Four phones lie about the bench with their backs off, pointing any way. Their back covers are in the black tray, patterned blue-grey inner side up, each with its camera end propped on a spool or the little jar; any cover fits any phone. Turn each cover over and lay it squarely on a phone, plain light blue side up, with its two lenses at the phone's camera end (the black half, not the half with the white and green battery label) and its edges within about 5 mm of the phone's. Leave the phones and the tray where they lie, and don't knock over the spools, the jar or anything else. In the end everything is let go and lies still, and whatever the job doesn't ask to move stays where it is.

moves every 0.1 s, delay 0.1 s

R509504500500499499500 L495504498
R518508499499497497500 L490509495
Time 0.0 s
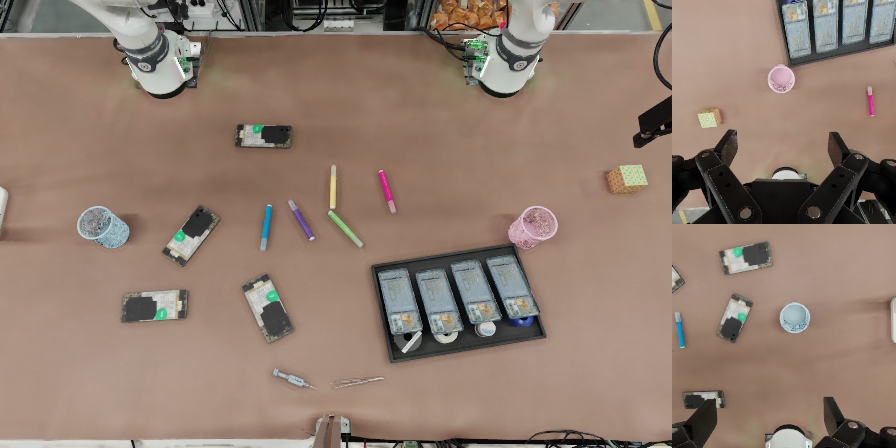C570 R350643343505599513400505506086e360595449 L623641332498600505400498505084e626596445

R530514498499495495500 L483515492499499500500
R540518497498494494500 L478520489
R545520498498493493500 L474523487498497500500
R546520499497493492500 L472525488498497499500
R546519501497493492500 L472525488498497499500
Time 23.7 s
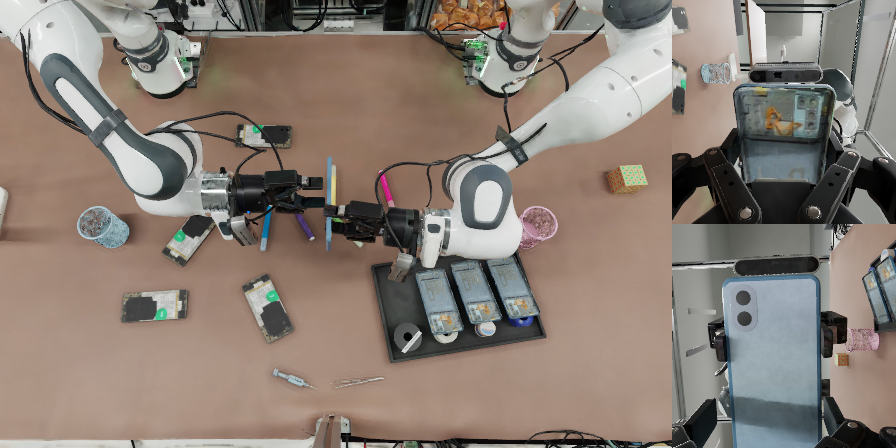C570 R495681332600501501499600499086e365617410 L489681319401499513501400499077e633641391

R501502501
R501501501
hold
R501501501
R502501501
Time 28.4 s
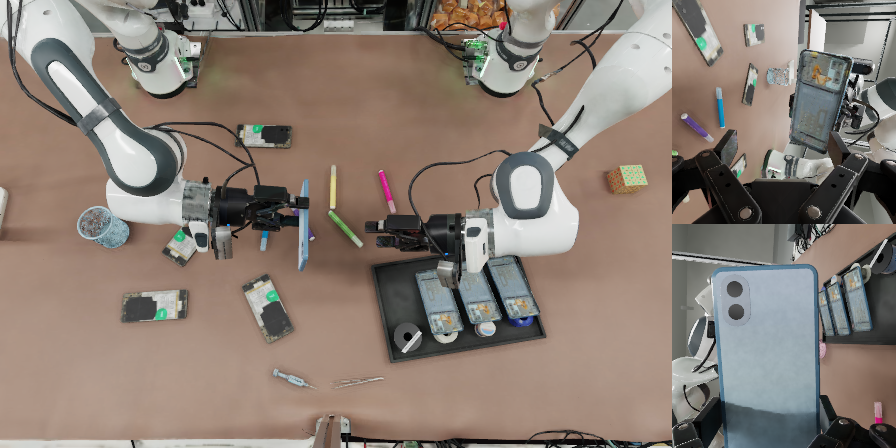C570 R485690325597523500477597489078e365616412 L511692314405531510469405499084e637628399

R471528486494500528490 L530523480498495473500
R473528483494500528490 L529521479497494474500
R473528481495500527490 L528519477496494474500
R474527480495500527490 L527518475496494475500
R474526479495500526490 L526517473496494475500
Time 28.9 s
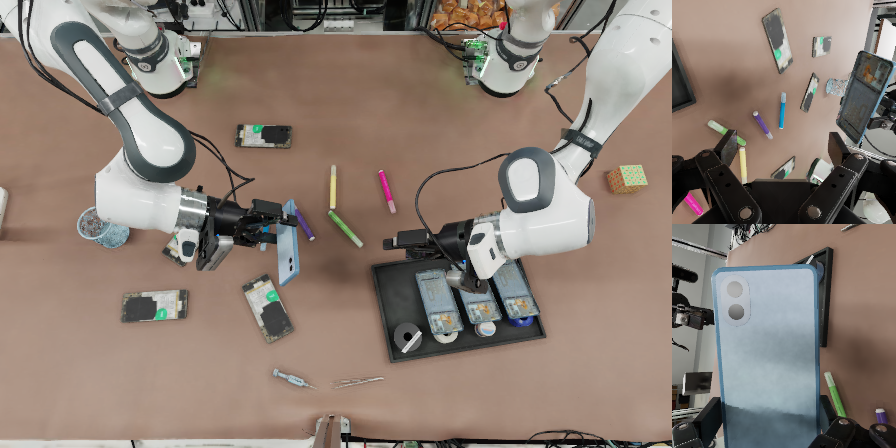C570 R473704319582558501444580478078e370614413 L526706310423563506437423497084e629621404

R475527479495499526490 L525516472495494476500
R477529478495499525490 L524515471495494476500
R479531476495499525490 L523515471495494477500
R480532476496498524490 L523515471495494477500
R481533475496498524490 L522516471495494477500
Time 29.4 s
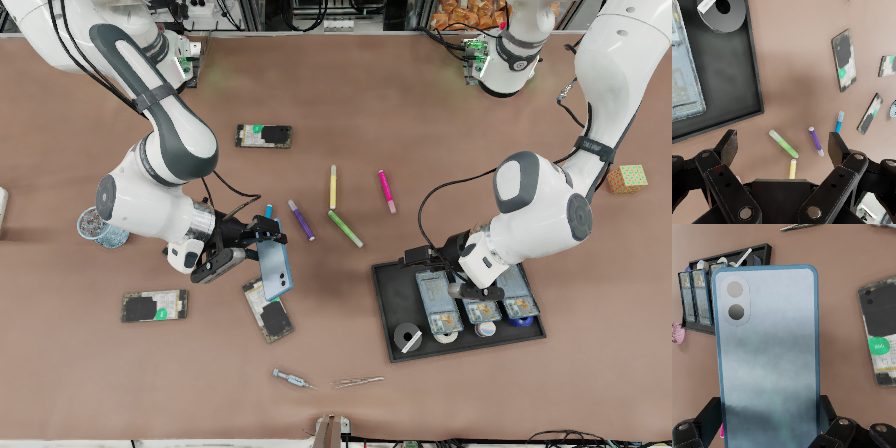C570 R463717313558582500423555468078e376617412 L539719304446584500416446494084e622620405

R481533476497497524490 L521516472495495477500
R481532477498497525490 L520517472495495477500
R481532477498497525490 L518519472495495477500
R482531477498497525490 L517522471495495477500
R482532477498497525490 L516524470496495477500
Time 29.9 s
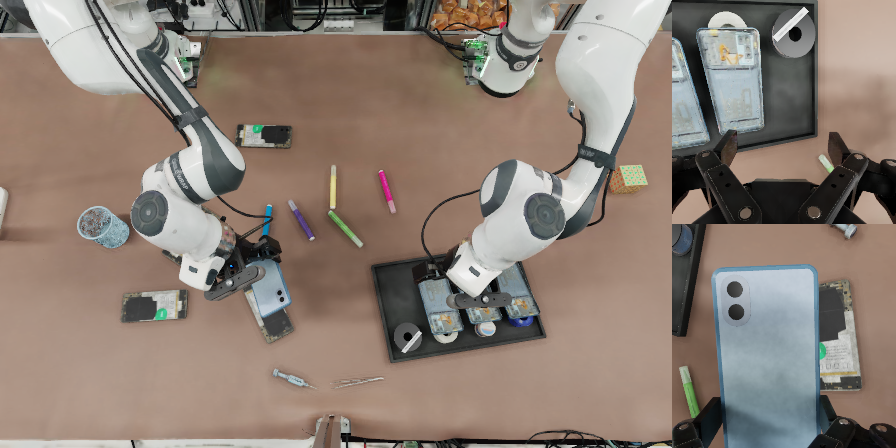C570 R455731307529596499413527459078e385625407 L551729298475597494404474490084e614622404

R483532478498497525490 L514526470496495478500
R483533478498497525490 L512526469495495480500
R486534478498498518490 L510527469496497486500
R488532479498499511490 L508526470496498492500
R491522483498501506490 L504516474497499496500
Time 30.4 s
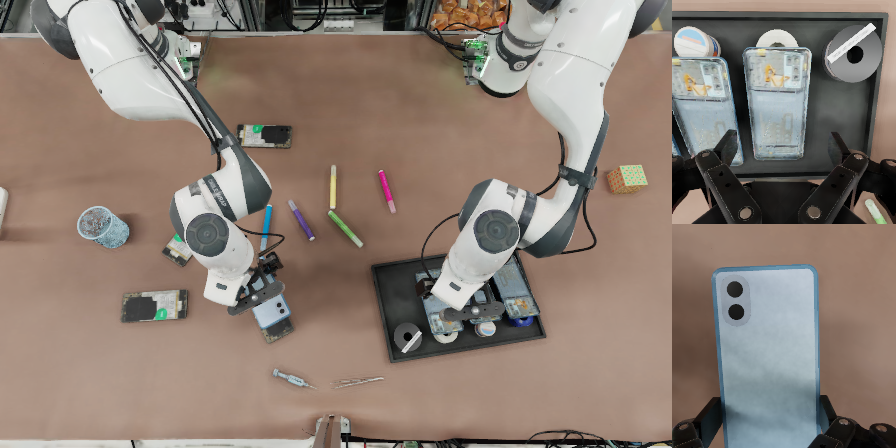C570 R450747302502600500413502451078e394638402 L560743293499600492401497485084e606630400

R490517486499502503490 L502513475496499498500
R492512488499502502490 L497509476495500498500
R494509489498502502490 L495507478495501499500
R495506491498502501490 L493503479495501499500
R496505491 L493502480496501499500
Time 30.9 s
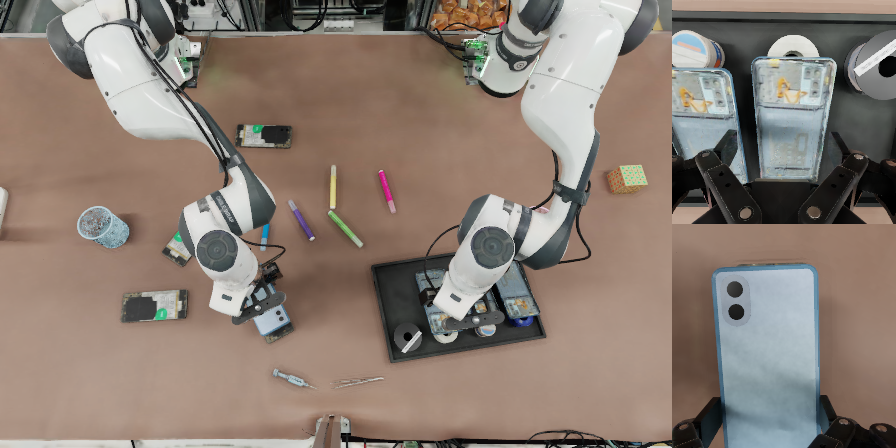C570 R447756299500600500413500451078e395646399 L563752291501600492401499483084e605636397

R497504492498501501490 L493501480496501499500
R497503491497501501490 L492500480496501499500
R498503491497501501490 L492499481495501499500
R498500491497501501490 L492497481495501499500
R498498491497501501490 L492495482495501499500
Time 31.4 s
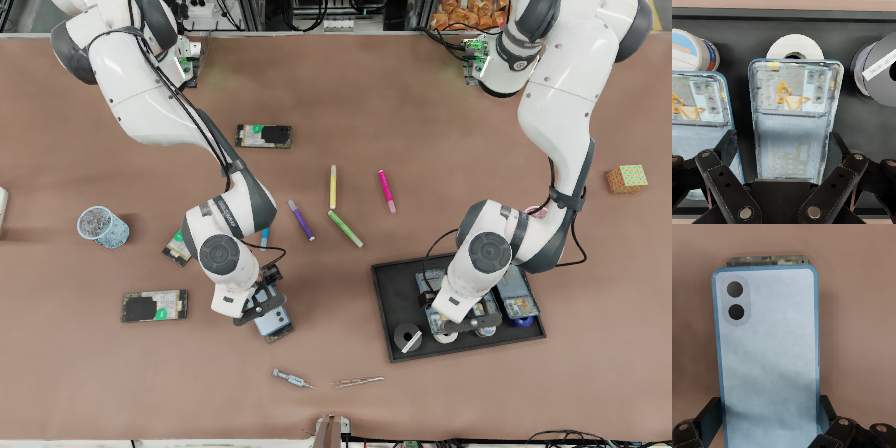C570 R447760299499600501413500451078e396649398 L563756290501600493401499483084e605639395

R498496491497501501490 L492492482495501499500
R498495491497501501490 L492491482495501499500
R498495491497501501490 L492491482496501499500
R498495492497501501490 L493492482496501498500
R498496492497501501490 L493494485496501498500
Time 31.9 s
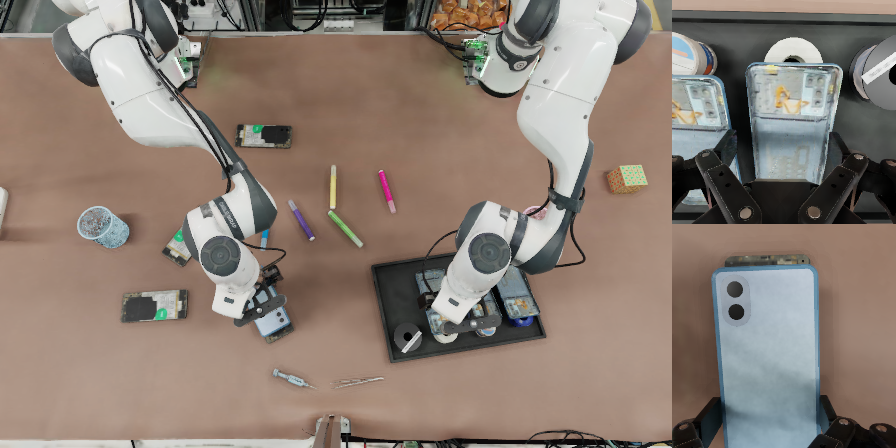C570 R447761299499600501413500451078e396650397 L563757289500600491401499483084e604640395

R498496492497501501490 L494497490497501498500
R498497493497502500490 L495499494
R499498494 L496499495
R499498495 L497498494
R498499496 L497498494
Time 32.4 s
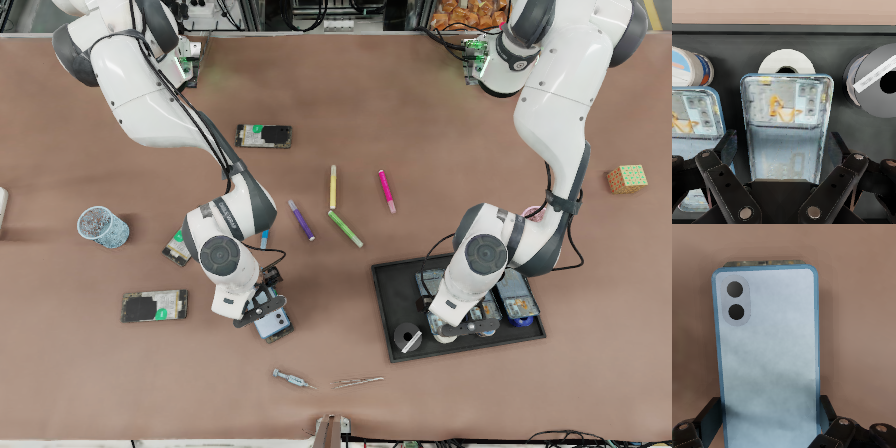C570 R447761298499600500413499451078e396650397 L562757287501599490401499484084e603641394

R498498497 L497497494
R498498497 L496498495
R498498497 L497500497
R498498497 L498501498
R498498497 L500502499
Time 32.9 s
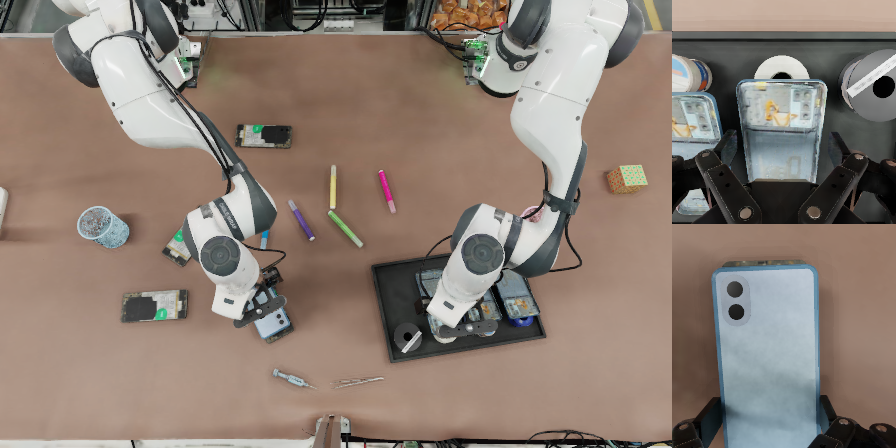C570 R447762298499600499413499451078e396650397 L561756286502599488401500485084e602641394

R498498497 L501502500
R498498498 L502501500
R499498499
hold
hold
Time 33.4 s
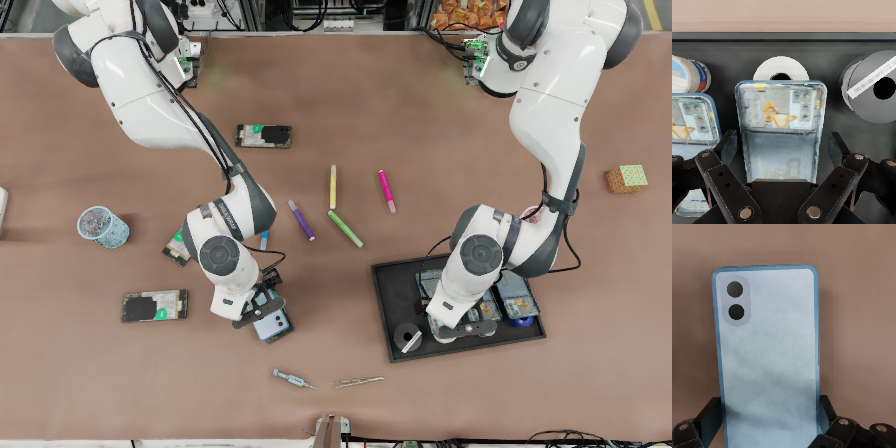C570 R446762297499600498412498452078e396650397 L561757285502599488401500484084e602642394

R500499501
R500499502
R500499502
R500499502
R500499502
R500499502
R499499502
R499499501
R499498501
R499498501
R499498501
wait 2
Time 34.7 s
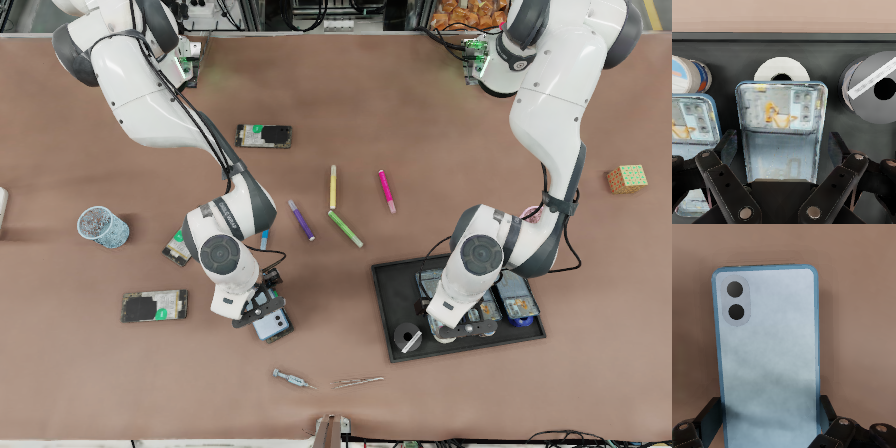C570 R447761297499600498412498453078e396650397 L561757285502599488401500484084e602642394

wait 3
R503502498
R505504496 L499501501
R507505495 L500502501
R509507493 L500502501
R509509491 L500502501
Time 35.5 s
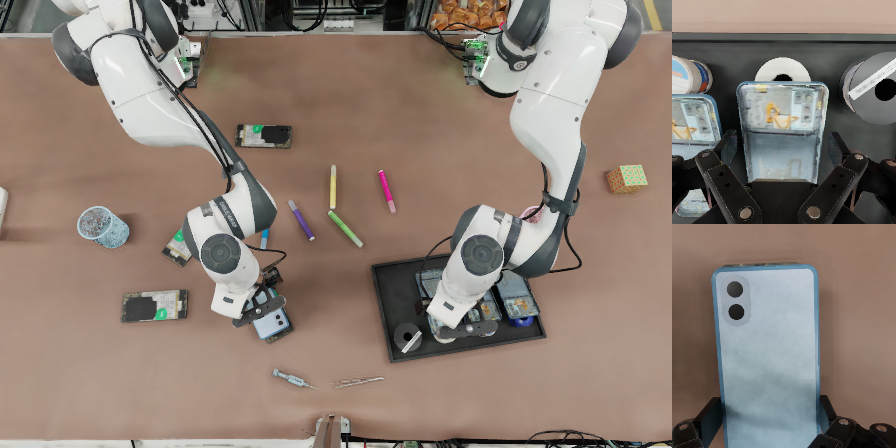C570 R447761297499600498412498453078e396649398 L561757285502599488401500484084e602642394

R509511490 L500503501
R507511491 L500503501
R505511492 L500504501
R504509493 L500503500
R503507493 L499502500
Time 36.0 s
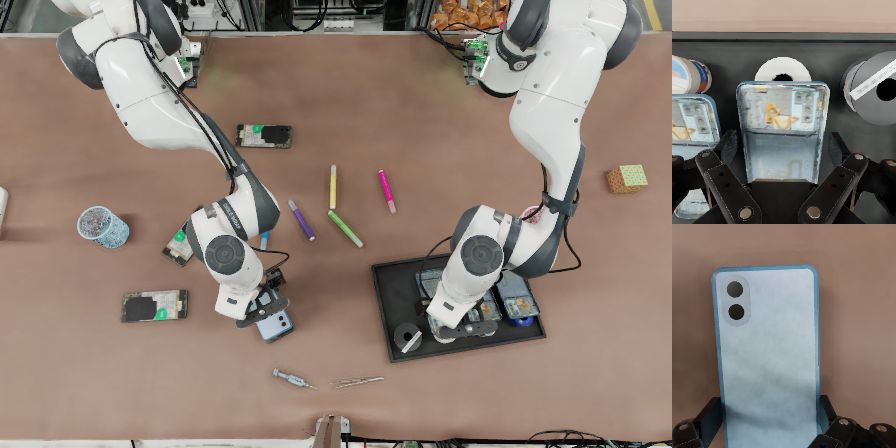C570 R448763297499600498412498453078e397652397 L561758285502599488401500484084e602642394

R503506494 L499501500
R503506494 L499501500
R503507494
R503507494 L500501499
R503506494 L500502499
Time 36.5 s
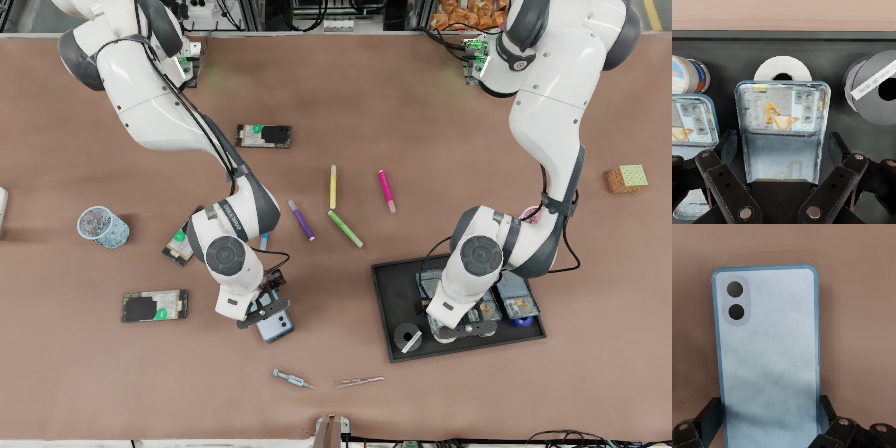C570 R448763297499600498412498453078e397652397 L561758285502599488401500484084e602643394

R503503494
R503501493
R503500493 L499502499
R503500493
R503500494
